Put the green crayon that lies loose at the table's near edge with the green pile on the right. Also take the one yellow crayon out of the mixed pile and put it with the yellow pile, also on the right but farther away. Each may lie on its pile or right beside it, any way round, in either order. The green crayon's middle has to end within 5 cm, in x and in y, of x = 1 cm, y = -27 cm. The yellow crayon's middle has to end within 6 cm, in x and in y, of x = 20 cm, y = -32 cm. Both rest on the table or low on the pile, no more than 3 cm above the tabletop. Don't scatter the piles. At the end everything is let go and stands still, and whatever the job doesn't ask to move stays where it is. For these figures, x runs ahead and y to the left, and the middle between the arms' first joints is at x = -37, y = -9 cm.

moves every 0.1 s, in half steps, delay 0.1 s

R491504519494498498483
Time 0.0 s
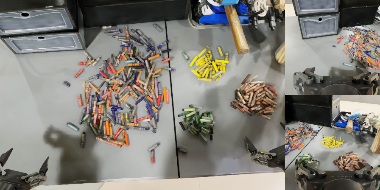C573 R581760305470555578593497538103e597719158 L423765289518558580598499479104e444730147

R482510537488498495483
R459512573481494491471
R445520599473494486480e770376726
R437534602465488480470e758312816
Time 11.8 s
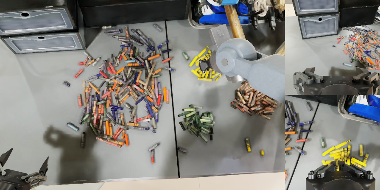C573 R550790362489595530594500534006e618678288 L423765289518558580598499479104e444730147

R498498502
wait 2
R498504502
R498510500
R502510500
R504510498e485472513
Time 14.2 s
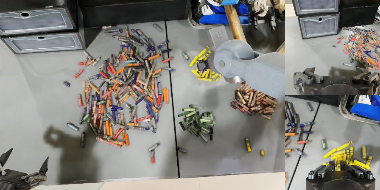C573 R548793364488594531594501533012e613671292 L423765289518558580598499479104e444730147

R500482502
R498462502
R473464518500488500500
R454480529500480500500e456472529
R454488533500480500500e446470534
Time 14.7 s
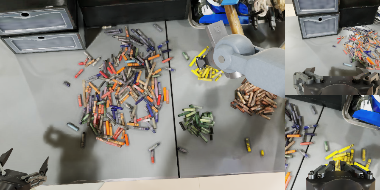C573 R545789365486595530592501539012e612668293 L423765289518558580598499479104e444730147

R480490527500488498500
R491504519500490498507
R487516513500490498507
R485520509498492498505e458482521
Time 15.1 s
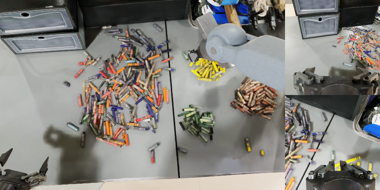C573 R539788370484595528588501548015e604665297 L423765289518558580598499479104e444730147

R487514507500492500500e457472521
R495506514502494498500
R497506510500496498500
R492508505
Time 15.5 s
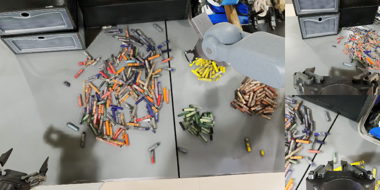C573 R537791371483595527585501552018e598662301 L423765289518558580598499479104e444730147

R494510504500496500500e469484512
R494512504e465480512
R499504508
R500500506
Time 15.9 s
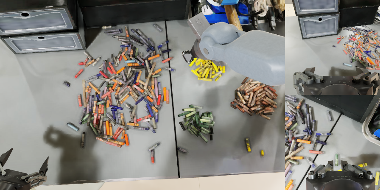C573 R536793371482595526584501554018e593661303 L423765289518558580598499479104e444730147

hold
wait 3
R496502504
R494506506
R492508505
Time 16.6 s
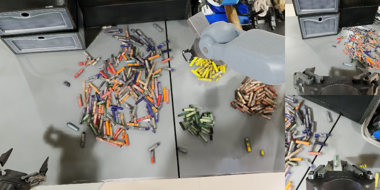C573 R536793372483595527584500554018e592661303 L423765289518558580598499479104e444730147

R492508503e473492508
R494510502e473488508
R504510502
R506512500
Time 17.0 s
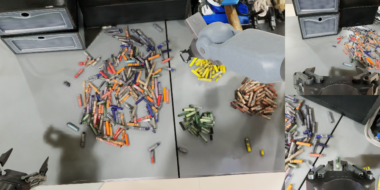C573 R534795373482595526584501554018e588660304 L423765289518558580598499479104e444730147

R500514500
R500514498e482500507
R500512498e480494507
R505512492
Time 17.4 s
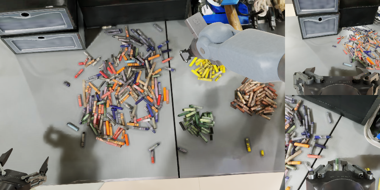C573 R534796374482594527584501554018e587660305 L423765289518558580598499479104e444730147

R505512490
R500500500500500500500
hold
R500500498
hold
R500500498500500500481
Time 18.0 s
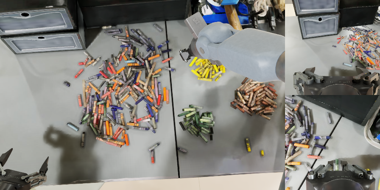C573 R534796374482594528584501554018e585660305 L423765289518558580598499479104e444730147

R500500498500500500481
R502500500500500500489
R502498500500500500494
R500498500500500500494
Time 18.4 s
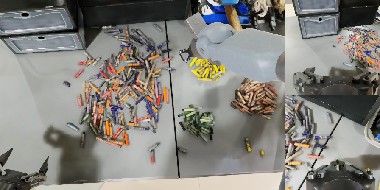C573 R534796374482594527584501554006e586659305 L423765289518558580598499479104e444730147

R500500500500500500494
R500488500
R500474500
R500452496
R501438490
R498458494
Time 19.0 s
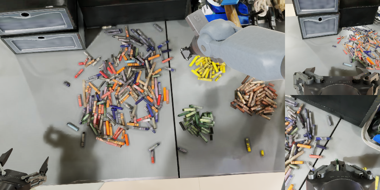C573 R534790373482594527584500554006e587655304 L423765289518558580598499479104e444730147

R496486498
R498502494
hold
hold
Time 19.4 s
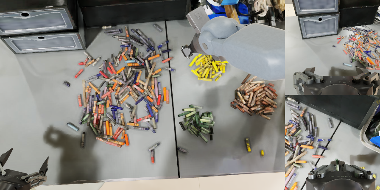C573 R534786373482594528584501554006e588652302 L423765289518558580598499479104e444730147

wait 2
R503492482
R504484464
R509476428
R513476399
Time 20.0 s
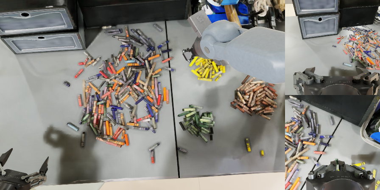C573 R535784368482594528585500553006e592649300 L423765289518558580598499479104e444730147

R512486379
R510494376
R512502375
R512506377496498500494
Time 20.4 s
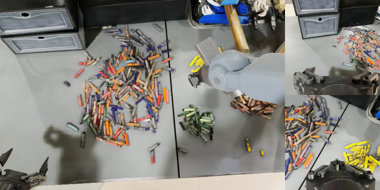C573 R539781346482594528585500553006e602644293 L423765289518558580598499479104e444730147

R510516382e556520470
R511524393e556536474
R504534412
R503538432
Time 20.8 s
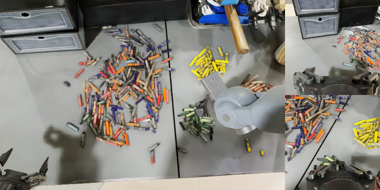C573 R542785325482595527584500554006e611646287 L423765289518558580598499479104e444730147

R505530458
R504522472
R501508492
R502504496
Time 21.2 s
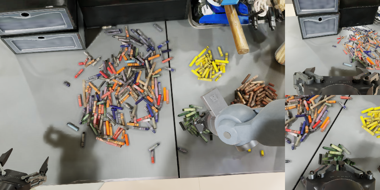C573 R542790317482595527584501554006e613650288 L423765289518558580598499479104e444730147

hold
hold
R500504500
R500510500
R500508500
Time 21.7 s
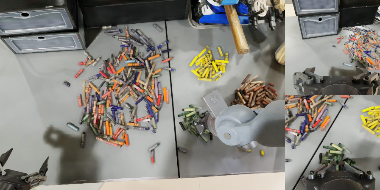C573 R542790317482595527584501554006e613650288 L423765289518558580598499479104e444730147

R500508502
R500510502
R500514502
R500514502
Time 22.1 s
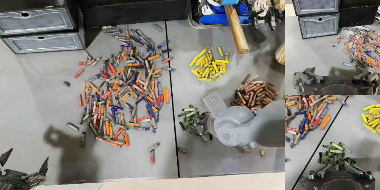C573 R542792317482595526584501554006e612651289 L423765289518558580598499479104e444730147

R500500500
R500500500
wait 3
R500500500500500500514
R500500500500500500507
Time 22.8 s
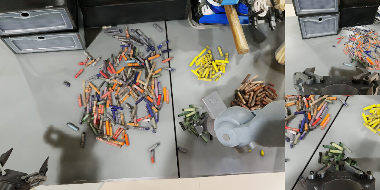C573 R542793317482595527584501554007e612652289 L423765289518558580598499479104e444730147

R500500500500500500505
hold
hold
hold
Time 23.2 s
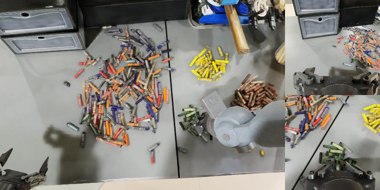C573 R542793317482595526584501554013e612652289 L423765289518558580598499479104e444730147

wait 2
R502484500500500500520
R502468500500500500520
R495440486500500500534
R488422469500500500524
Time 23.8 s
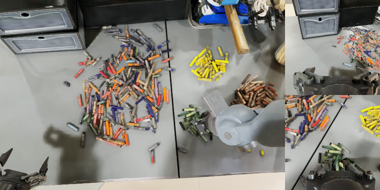C573 R543788317483595527585500553033e613649287 L423765289518558580598499479104e444730147

R479424451500498502534e537474450
R478434440500498502524e537486454
R476450440500498504515
R477462450
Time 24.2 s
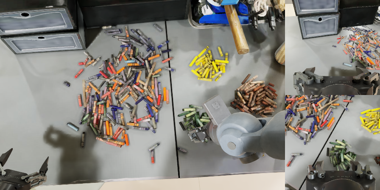C573 R541775308483595527585500553069e619644279 L423765289518558580598499479104e444730147

R484478465
R487484477
R493490489
R492494495
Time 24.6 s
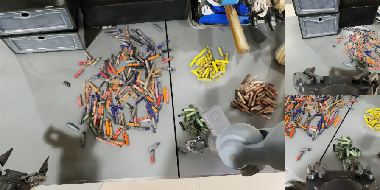C573 R539771302483595527584500554071e620642276 L423765289518558580598499479104e444730147

R494498500
R494498500
R494498500
R494498500
R496498498
hold
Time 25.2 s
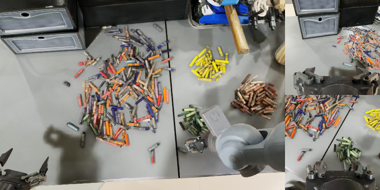C573 R538771302482595527584501554071e621642276 L423765289518558580598499479104e444730147

hold
hold
hold
hold
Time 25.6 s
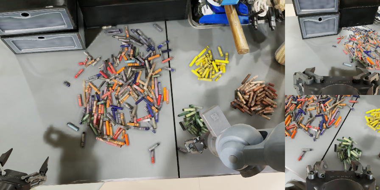C573 R538771301482595527584501554071e621642276 L423765289518558580598499479104e444730147

hold
hold
hold
hold
